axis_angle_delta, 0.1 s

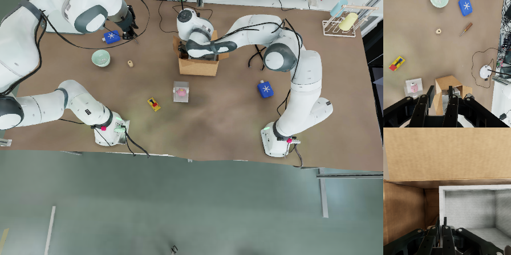R 447 45 126, 12 -5 -99, -1 -100 5, 7. L 315 283 464, 34 -8 -94, 94 -4 34, 31. Camera -317 -10 1201, 26 1 -97, 6 -100 1

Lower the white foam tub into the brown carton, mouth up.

right position: -0.1 -0.5 -0.4; rotation: 0.98 -0.11 0.18 0.1; gripper: 2.4
left position: 0.0 0.0 0.0; gripper: 3.1
